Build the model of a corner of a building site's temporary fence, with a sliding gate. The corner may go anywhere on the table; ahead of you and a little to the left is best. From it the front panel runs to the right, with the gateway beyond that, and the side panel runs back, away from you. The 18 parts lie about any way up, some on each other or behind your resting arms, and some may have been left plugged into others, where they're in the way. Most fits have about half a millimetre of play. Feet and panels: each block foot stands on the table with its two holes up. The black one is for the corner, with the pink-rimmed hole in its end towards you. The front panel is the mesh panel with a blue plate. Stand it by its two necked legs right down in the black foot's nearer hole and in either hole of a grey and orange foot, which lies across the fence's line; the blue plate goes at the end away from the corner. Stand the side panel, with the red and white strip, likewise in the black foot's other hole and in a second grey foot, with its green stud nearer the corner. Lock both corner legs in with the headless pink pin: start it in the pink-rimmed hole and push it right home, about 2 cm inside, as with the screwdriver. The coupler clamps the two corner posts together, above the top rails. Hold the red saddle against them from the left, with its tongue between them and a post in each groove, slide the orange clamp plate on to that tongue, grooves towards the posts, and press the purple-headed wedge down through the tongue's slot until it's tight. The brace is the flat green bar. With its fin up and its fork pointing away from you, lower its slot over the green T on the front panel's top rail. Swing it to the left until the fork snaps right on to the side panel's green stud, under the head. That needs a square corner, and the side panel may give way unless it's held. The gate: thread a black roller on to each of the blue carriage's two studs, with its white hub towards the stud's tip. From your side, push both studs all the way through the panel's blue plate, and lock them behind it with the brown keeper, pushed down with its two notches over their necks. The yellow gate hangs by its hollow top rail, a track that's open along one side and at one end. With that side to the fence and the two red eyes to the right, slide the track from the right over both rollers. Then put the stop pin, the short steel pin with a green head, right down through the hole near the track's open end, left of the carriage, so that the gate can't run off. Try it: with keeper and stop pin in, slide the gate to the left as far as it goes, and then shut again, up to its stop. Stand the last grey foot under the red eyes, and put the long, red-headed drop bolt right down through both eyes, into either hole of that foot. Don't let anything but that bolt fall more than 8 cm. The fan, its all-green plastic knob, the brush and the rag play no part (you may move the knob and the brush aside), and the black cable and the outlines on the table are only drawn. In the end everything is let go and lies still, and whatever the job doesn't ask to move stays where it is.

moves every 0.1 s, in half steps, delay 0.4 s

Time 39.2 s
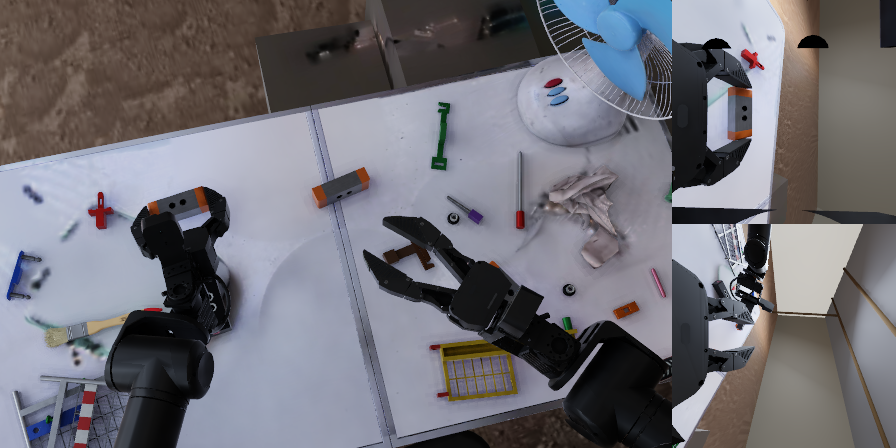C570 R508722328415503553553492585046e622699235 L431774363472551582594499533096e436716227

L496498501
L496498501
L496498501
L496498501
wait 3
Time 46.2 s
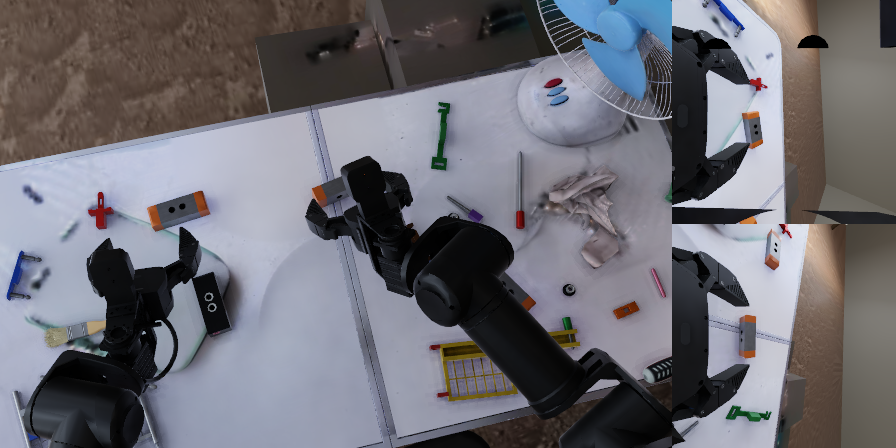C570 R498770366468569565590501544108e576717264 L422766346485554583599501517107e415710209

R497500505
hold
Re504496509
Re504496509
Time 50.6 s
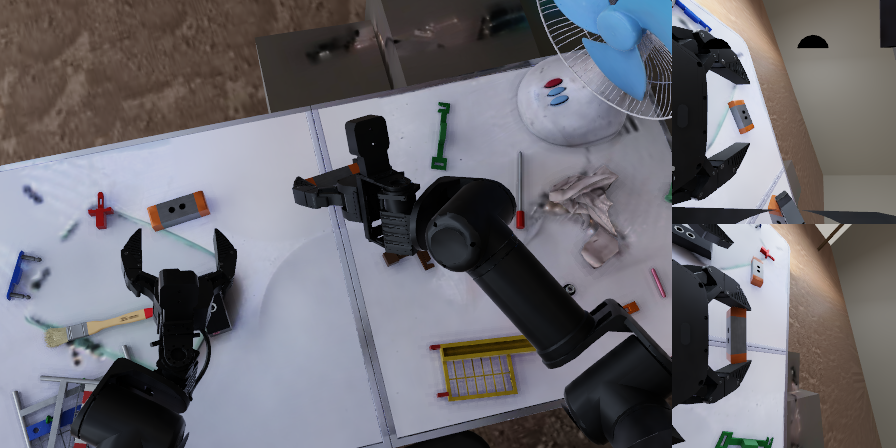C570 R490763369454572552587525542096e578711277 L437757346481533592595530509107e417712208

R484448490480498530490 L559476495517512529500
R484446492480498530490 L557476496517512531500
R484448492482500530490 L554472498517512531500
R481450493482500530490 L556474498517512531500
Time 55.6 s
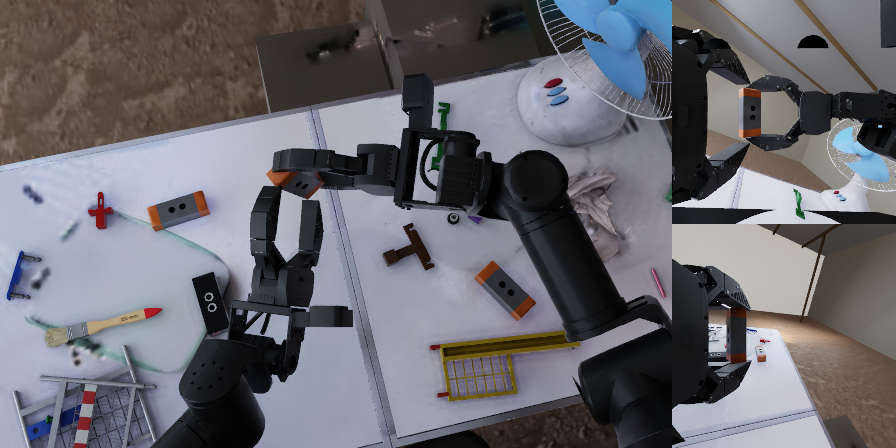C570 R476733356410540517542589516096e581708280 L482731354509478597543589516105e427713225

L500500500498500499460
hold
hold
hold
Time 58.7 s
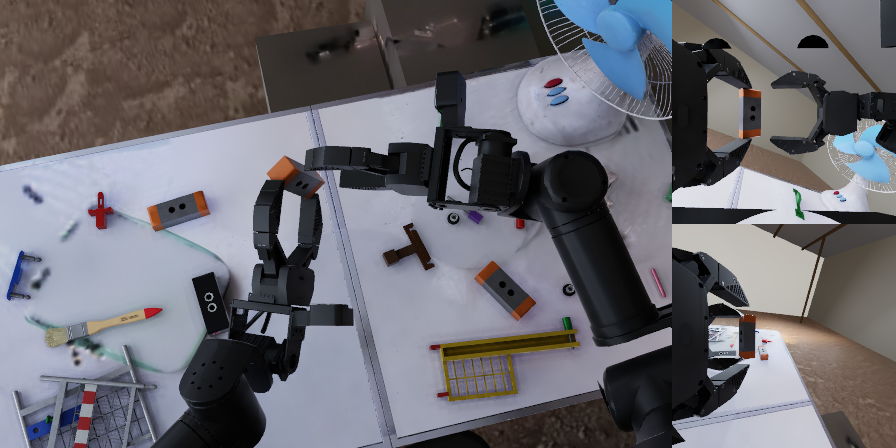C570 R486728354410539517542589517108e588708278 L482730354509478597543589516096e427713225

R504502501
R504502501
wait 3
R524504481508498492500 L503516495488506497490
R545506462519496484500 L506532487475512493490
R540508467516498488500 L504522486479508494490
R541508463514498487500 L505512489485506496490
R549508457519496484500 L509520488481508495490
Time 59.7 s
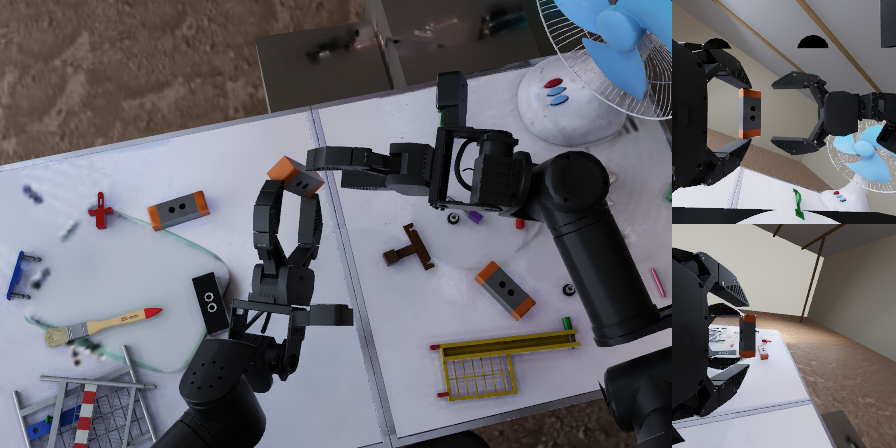C570 R487728354410540517543589518108e589708277 L483731354510480597543589514096e426713225

R542506468516498488500 L503516490486506496490
R540508465514498487500 L504512491487506494490
R549508457519496482500 L507518489483508493490
R542506466516496486500 L504512493486506496490
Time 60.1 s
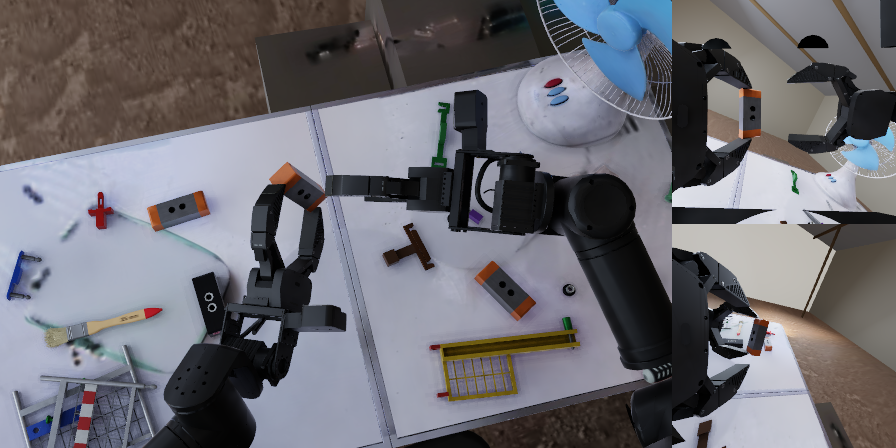C570 R495729346414547521551581529108e597709270 L483736352515494599547588498096e422711222

R517504482505498495500 L504518491481508495490
R503502497 L508528486471512492490
L505530483469514492490
L506528485471514492490
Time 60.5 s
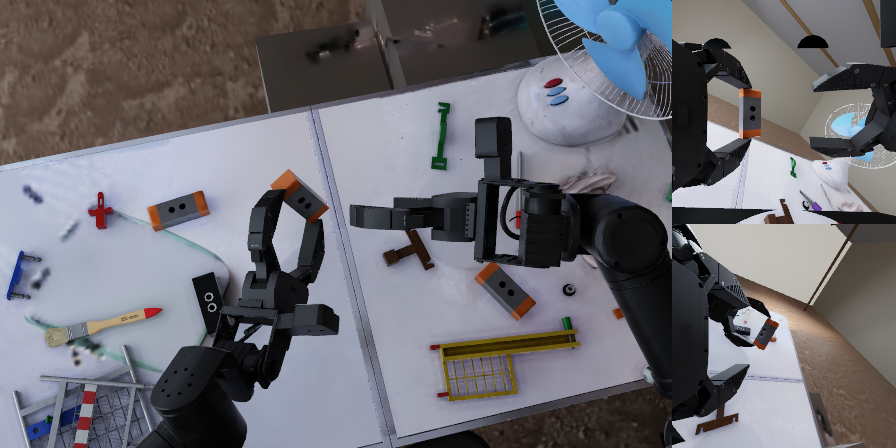C570 R504730339419553525558571539108e605708263 L484740350519504598549586486096e419710221

L506530485471514492490
L508530484469514492490e492494500
L507532481467514491490e495494503
L507534481466514489490
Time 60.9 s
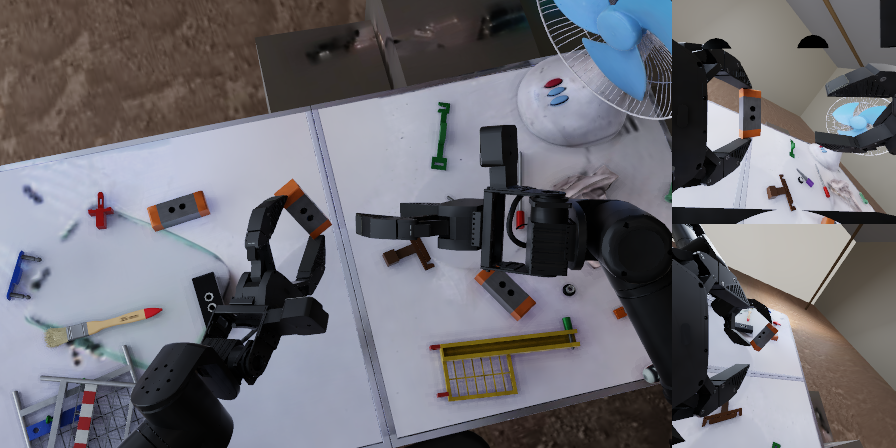C570 R505730338419553525559570540108e606708261 L485747347528523593551579465096e416708220

L505538483465514491490
L502534486467514493490
L504532486467514491490
L504530486469512492490
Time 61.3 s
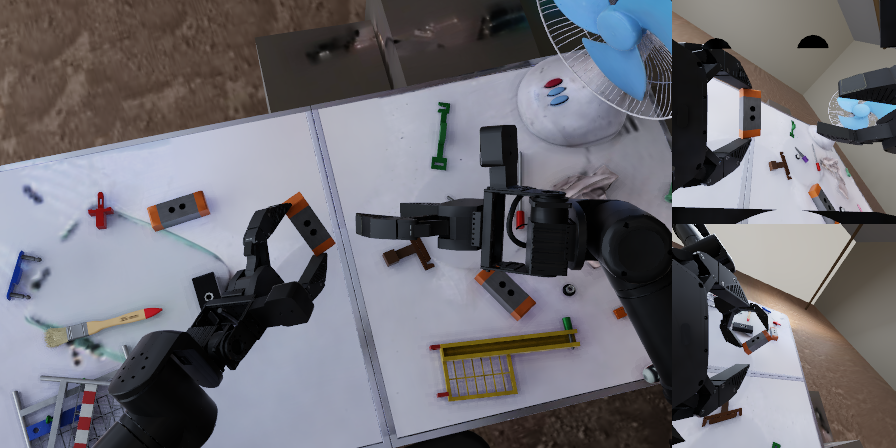C570 R505730338419553525559570540108e606708261 L487754343540542582551564443096e414706221

L504532486469512492490
L506534485469514492490
L506532487473512493490
L506528487474510495490
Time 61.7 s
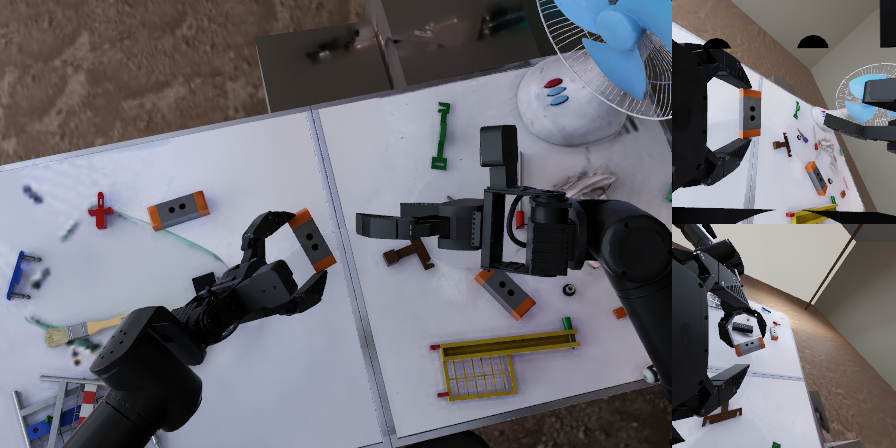C570 R505730338419553525559570540108e606708261 L488762339550557565547545424096e413704226

L506524487477510494490
L505522489479508494490e523502523
L502516492486504496490
L504512493488504497490
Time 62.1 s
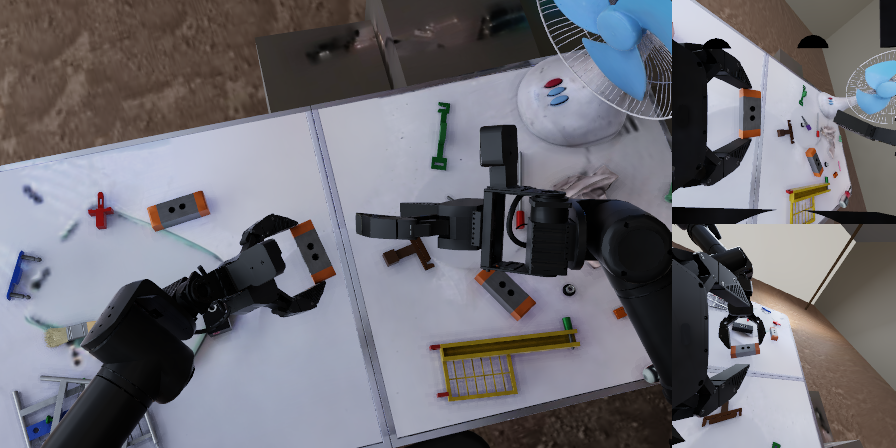C570 R505730338419553525559570540108e606708261 L488768336558566547542525413096e415702232

L505514489486506496490
L506512493488506497490
L506510493489504495490
L504512491489504495490
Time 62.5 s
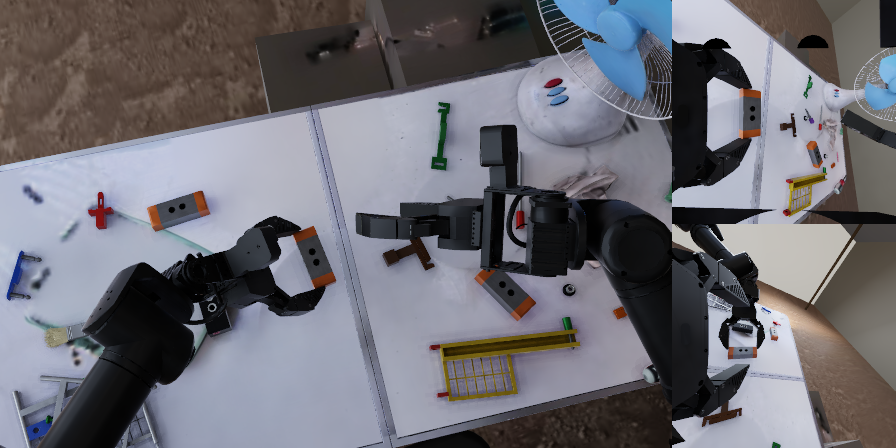C570 R505730338419553525559570540108e606708261 L489772335562569536538513408096e419702236

L504512491490504497490
L506510493490504497490
L508504494492504498490
L505502497
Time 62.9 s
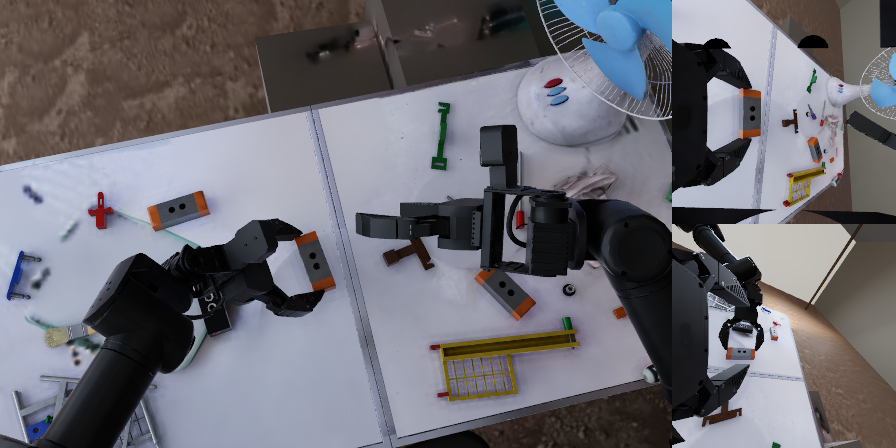C570 R505730338419553525559570540108e606708261 L489774333565570529535505407096e421702239

L503500497
L503500495
L505500495
L505500495
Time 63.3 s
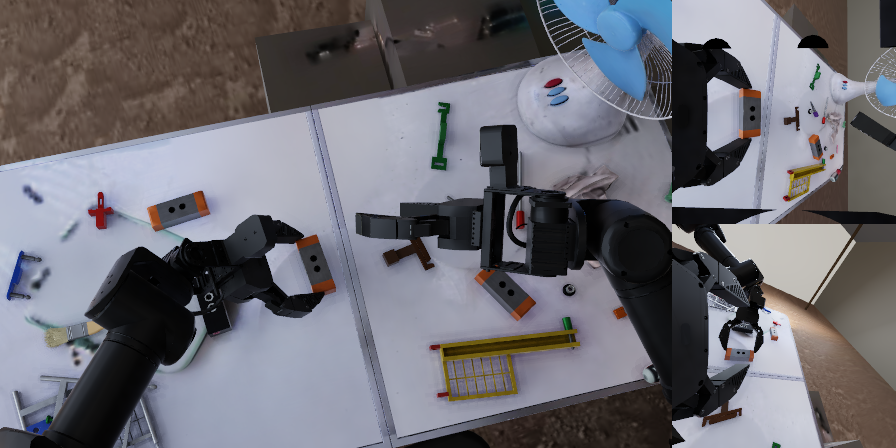C570 R505730338419553525559570540108e606708261 L489776333566571524533501406096e423701242

L505500495
L505500495
L505500495
L503500495
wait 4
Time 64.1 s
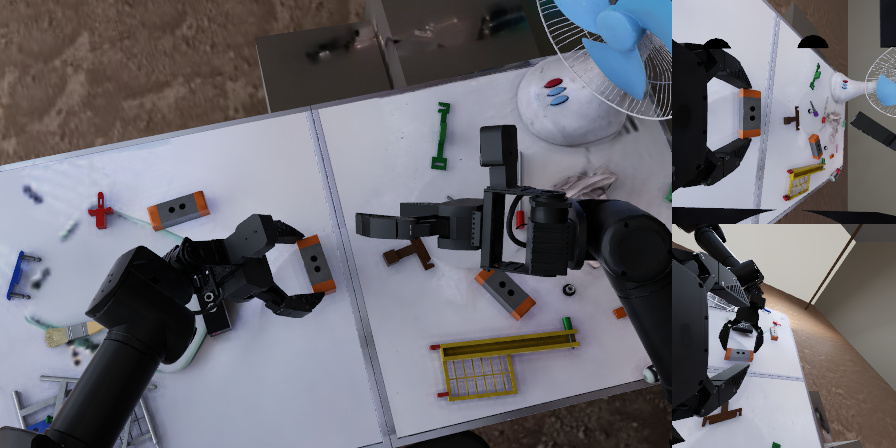C570 R505730338419553525559570540108e606708261 L490776333566571523533500406096e423701242

L499508498
L498512499499498502490
L496514499
L498512499501498504490
L500508500
L502506501
L500508500
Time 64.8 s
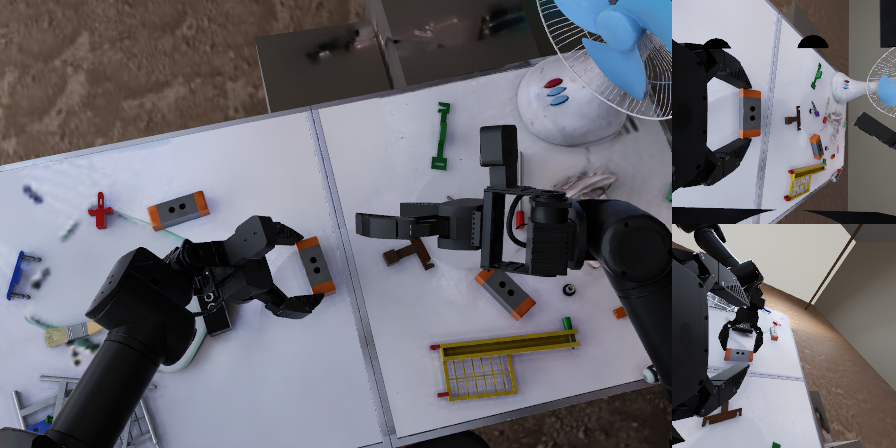C570 R505730338419553525559570540108e606708261 L489777332566572523534500406096e423702242

L500508500
L502504501
hold
hold
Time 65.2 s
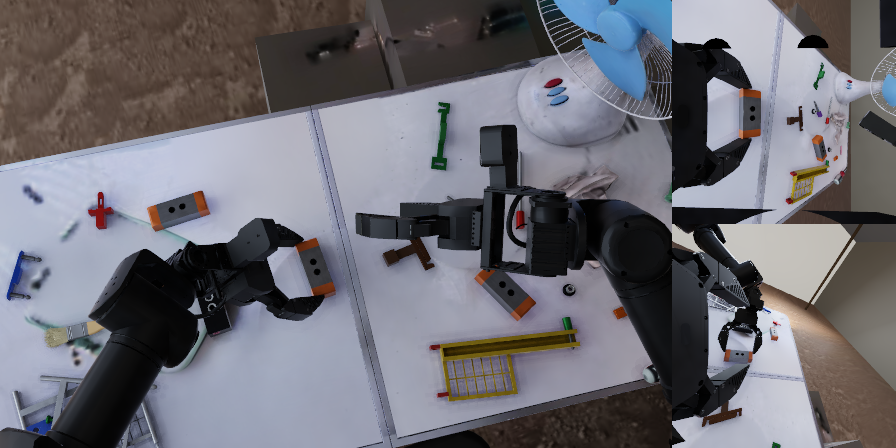C570 R505730338419553525559570540108e606708261 L489779332564573524534501406096e423702242

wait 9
L498502499498500499514
L498502499498500499512
L498502499500500500511
L502496501500502500506
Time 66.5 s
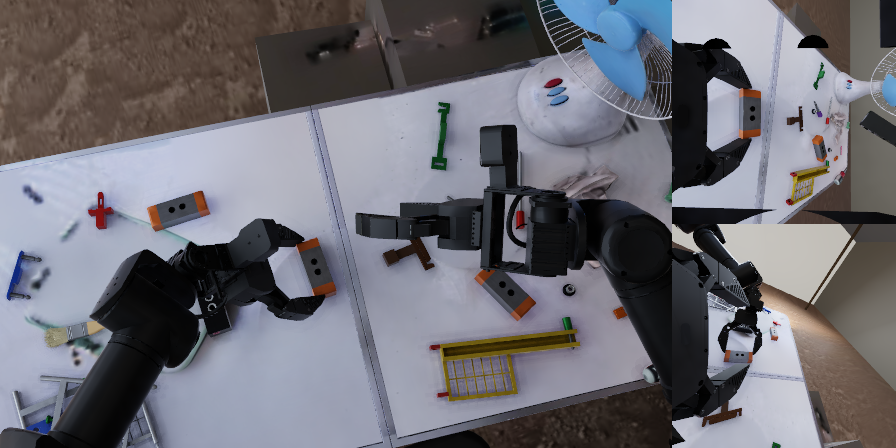C570 R505730338419553525559570540108e606708261 L490779332565572524534501406096e424702242

L502496499
L502494501
L502494501
L502494501
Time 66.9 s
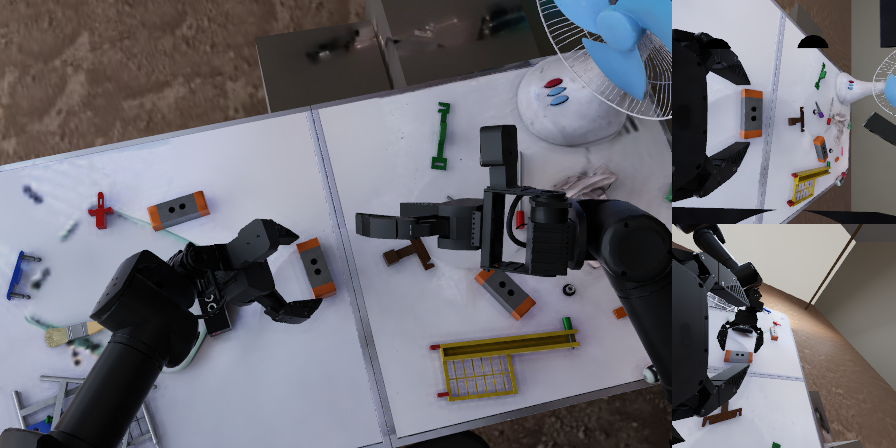C570 R505730338419553525559570540108e606708261 L489780332564573524534500406106e424702242

L502494501
L502494501
L502494501
L499496502
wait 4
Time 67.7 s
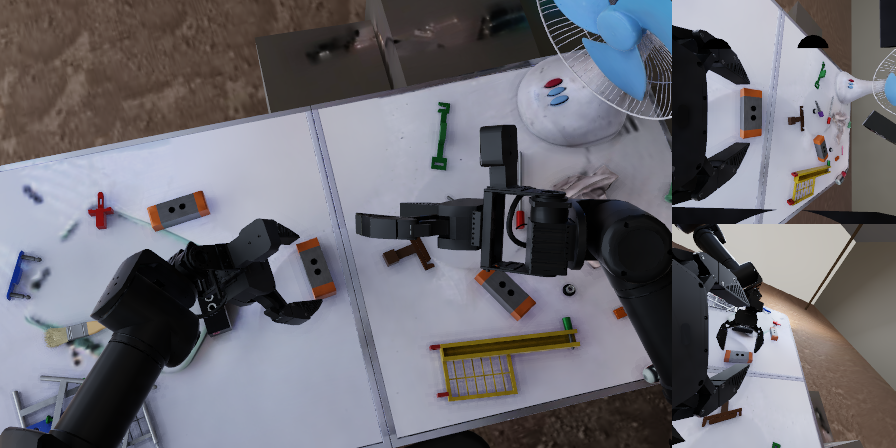C570 R505730338419553525559570540108e606708261 L489780332564573523534500406107e424702242

L487474494
L472448488
L451444483497494503460
L446454475492490508460
L468474481494494507460
L468484479492490508460
L450492468484484512460
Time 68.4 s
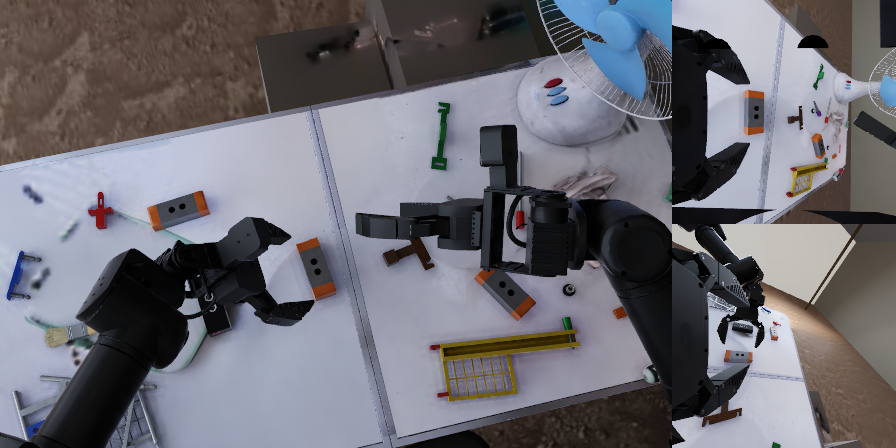C570 R505730338419553525559570540108e606708261 L485774330564573523535499406106e419700239

L448490470484486512468
L454486471484486512480
L445488465482482514492e480492480
L449488472486484513500e486494484
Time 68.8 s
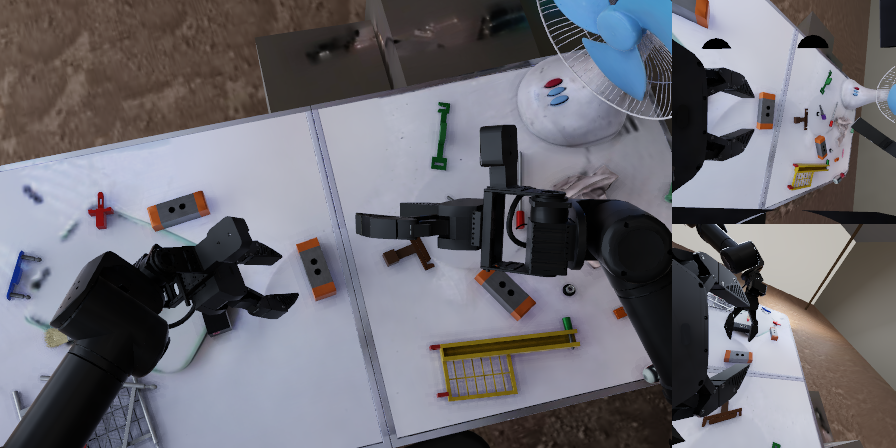C570 R505730338419553525559570540108e606708261 L476770325557579522542494409057e412697235

L454490469487484511500
L446490463482484514500
L448490470484486512500
L452488471486486513500
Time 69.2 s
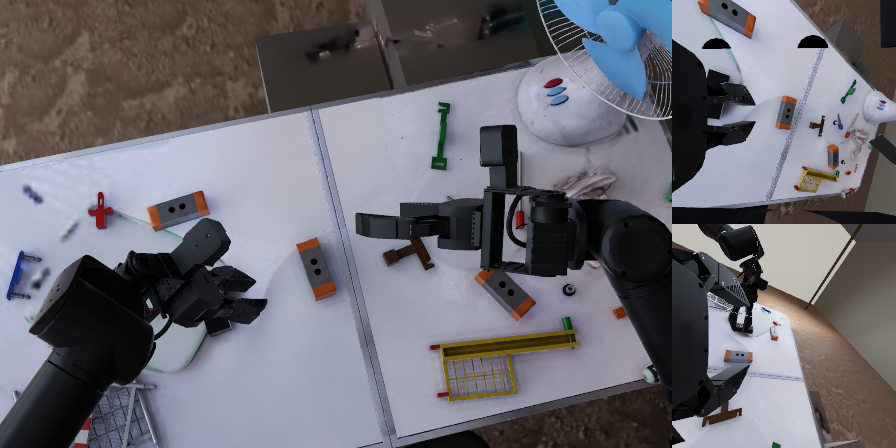C570 R505730338419553525559570540108e606708261 L465768318547587517553488416032e407694232

L444490462481482516500
L449490472486484513500
L449490472486484513500
L441492464481482516500
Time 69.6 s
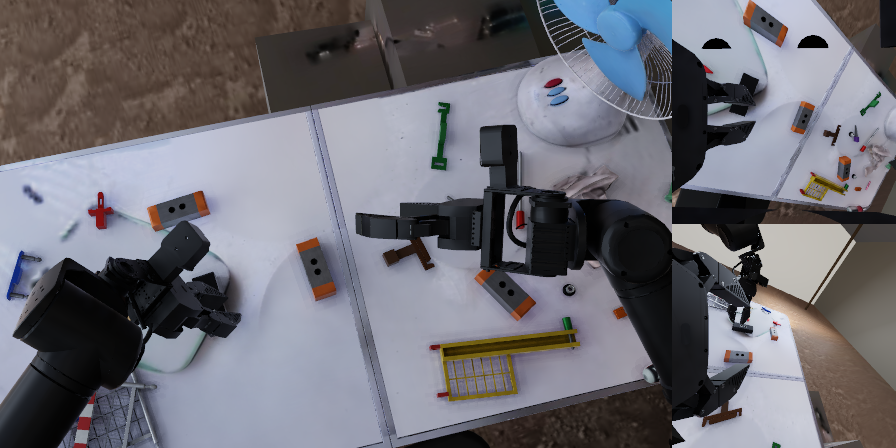C570 R505730338419553525559570540108e606708261 L455767311538592511563483424032e404691230

L449492472484486512500
L450496470484486512500
L440500461481482516500
L449498468484484512500
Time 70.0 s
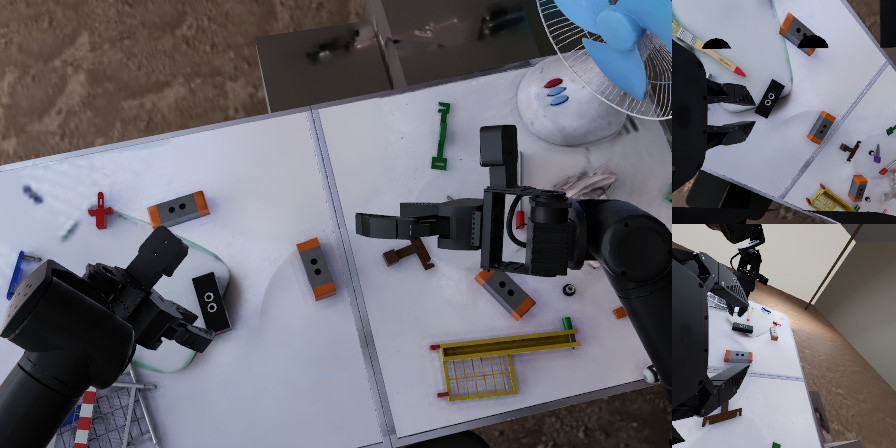C570 R505730338419553525559570540108e606708261 L444766304527596503574481435032e402689230

L439498473486484515500
L433502466481482518500
L433500472483484516500
L433500472483484516500
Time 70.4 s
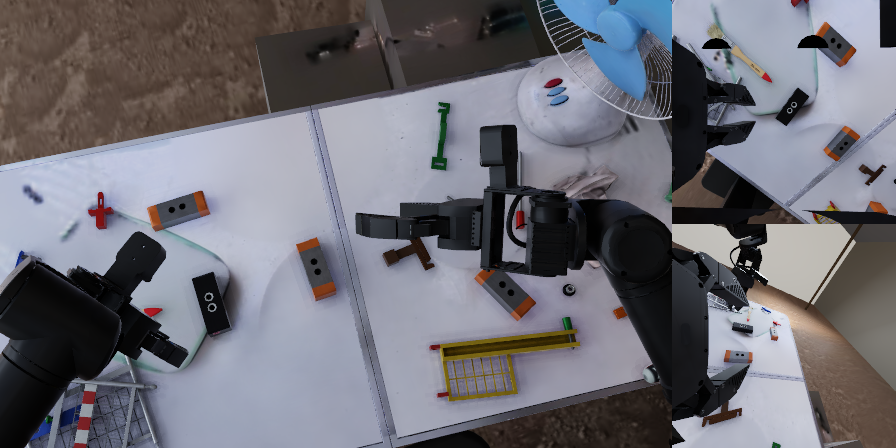C570 R505730338419553525559570540108e606708261 L435765297519598494582480446032e400683232

L434504462481482518500
L438504469483484516500
L440502470484484514500
L437504463481482516500
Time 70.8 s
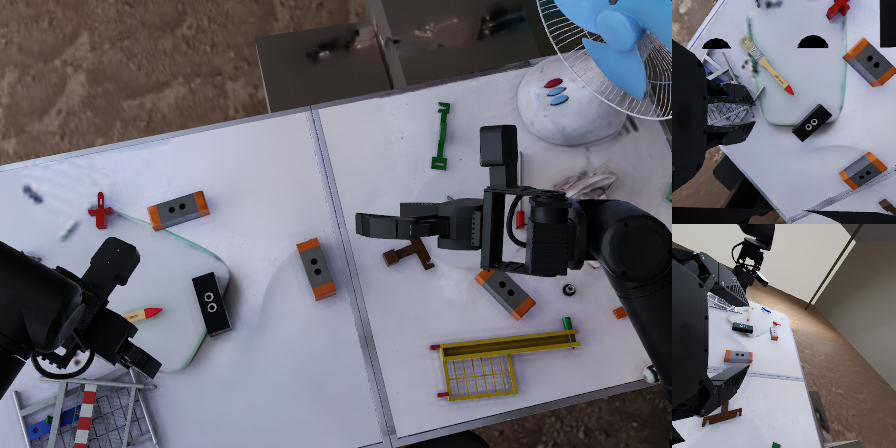C570 R505730338419553525559570540108e606708261 L424765290512598484589482457032e397673237

L440504468483484516500
L441504466483484516500
L443504464481484516500
L443502466484486514500
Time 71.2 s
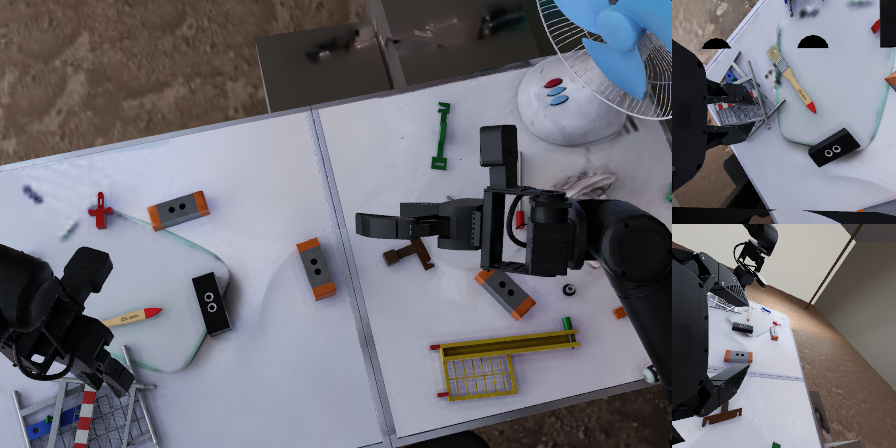C570 R505730338419553525559570540108e606708261 L413766283505596472595486470032e397666240

L466500481492492508500
L473500485492492506500
L475502483490492506500e513488520
L472502482492492508500
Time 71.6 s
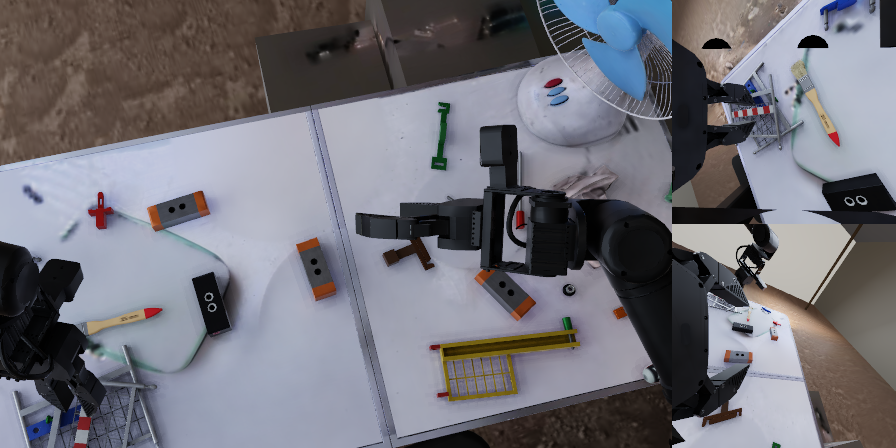C570 R505730338419553525559570540108e606708261 L402767276499592461598493482032e399662245

L473500485494494509500
L480500489495496505500
L488502491495498503500e512486516
L489502489495496503500e512484518
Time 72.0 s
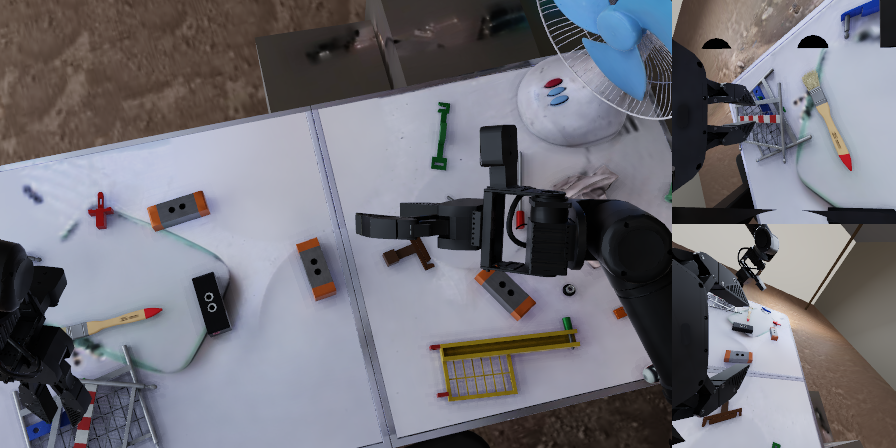C570 R505730338419553525559570540108e606708261 L397768273498590455599496489032e401661248

L480498490496498507500
L482500491497498505500
L489500493495498503500
L492500492e512488516
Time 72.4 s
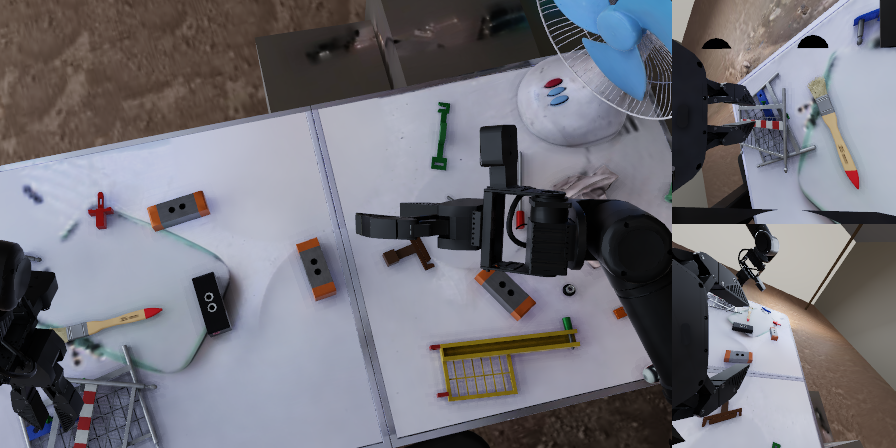C570 R505730338419553525559570540108e606708261 L395768271498588452600498492032e403660250

L497502495e508486510
L488498497
hold
hold
